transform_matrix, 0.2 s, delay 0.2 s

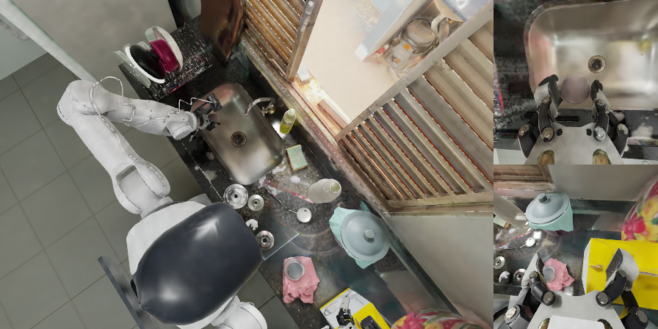R 318 -460 305, 82 7 -56, 8 -100 -1, 120. L 331 439 85, 60 5 -80, -3 -100 -8, 57. Camera 201 4 1222, 11 15 -98, 81 -59 0
right matrix: 0.560 0.075 0.825 0.318 0.038 -0.997 0.065 -0.460 0.827 -0.005 -0.562 0.305; gripper: 0.120
left matrix: 0.796 -0.031 0.604 0.331 -0.076 -0.996 0.049 0.439 0.600 -0.085 -0.795 0.085; gripper: 0.057

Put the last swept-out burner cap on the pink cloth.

right matrix: 0.560 0.075 0.825 0.318 0.038 -0.997 0.064 -0.460 0.828 -0.004 -0.561 0.305
left matrix: 0.733 -0.349 0.584 0.320 -0.324 -0.934 -0.151 0.308 0.598 -0.078 -0.798 0.089; gripper: 0.017
